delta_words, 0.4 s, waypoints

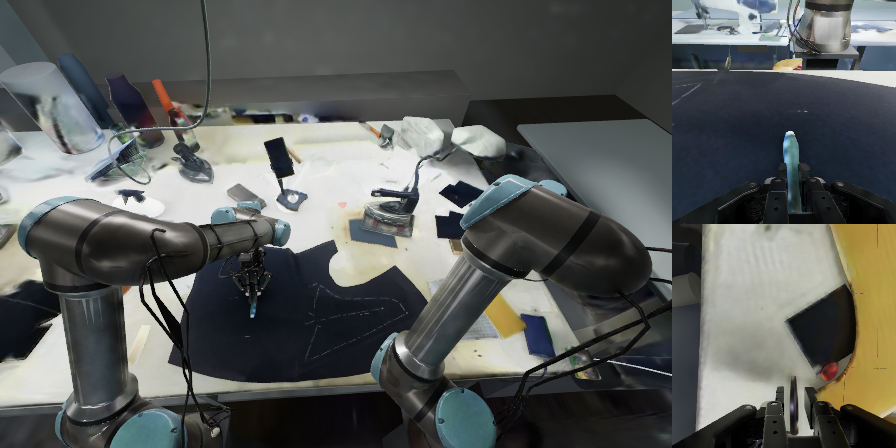R 588 865 583, 0 100 0, -100 0 -9, 24. L -285 888 427, 4 67 -74, -100 -1 -6, 14. Camera 907, -1 76 65, 100 1 0

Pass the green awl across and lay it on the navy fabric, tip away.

R right 1 down 1 tipaway 0 open 1 L right 0 tipaway 0 close 11
